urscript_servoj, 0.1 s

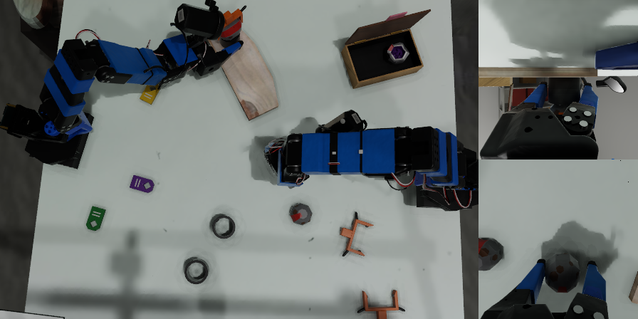R joints 0 42 -18 65 -53, -10 -60 32, -1 0 -100, 79 61 -1, 45. L joints -46 41 20 -37 93, 216 56 29, 57 -72 -40, 78 62 0, 46. Camera -118 1 722, 16 2 -99, 12 -99 0
servoj([0.0072, 0.7416, -0.3090, 1.1377, -0.9236]) # right
rq_move(154) # right
servoj([-0.7987, 0.7135, 0.3415, -0.6474, 1.6188]) # left
rq_move(152) # left

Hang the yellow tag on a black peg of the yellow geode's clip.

servoj([0.0041, 0.7286, -0.3055, 1.1384, -0.9167]) # right
rq_move(152) # right
